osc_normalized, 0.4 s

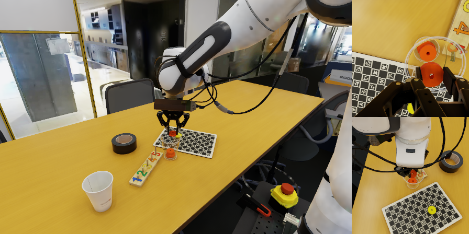R 558 -35 134, 1 -1 -100, 80 60 1, 35. Camera 106 463 527, 60 -68 -43, -74 -67 2

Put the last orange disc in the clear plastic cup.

[0.047, 0.013, -0.035, 0.001, 0.000, 0.000, 0.54]
